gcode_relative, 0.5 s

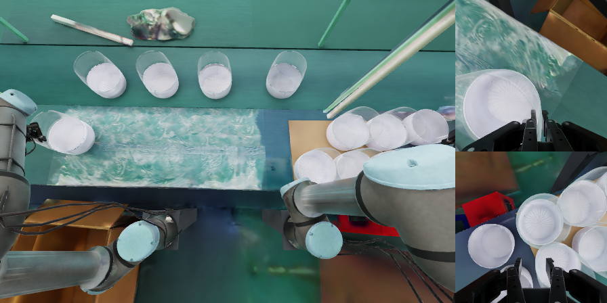R 310 -755 268, 0 0 -100, 39 92 0, 44. L 372 776 149, 1 0 -100, -50 87 0, 12. Camera 140 8 910, 23 0 -97, 0 -100 0

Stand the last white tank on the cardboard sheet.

T1 G91 G1 X0.0 Y0.0 Z0.0 A0.0 B0.0 C0.0 S43.4
T2 G91 G1 X81.2 Y-124.0 Z3.7 A0.1 B0.1 C-12.5 S0.4
